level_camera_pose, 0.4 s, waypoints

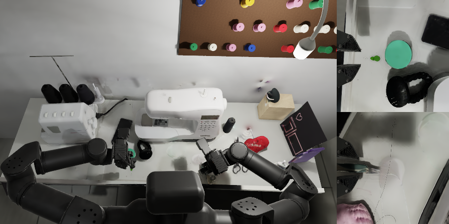R 209 1202 283, -8 99 7, 89 4 45, 30. L -179 1139 285, 0 100 0, 100 0 5, 25. Camera 1243, 1 89 46, 100 -1 0
R552800321492599507589504545030 L455785321500600500600500505025

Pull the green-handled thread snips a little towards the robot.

R552802319492600501589507545019
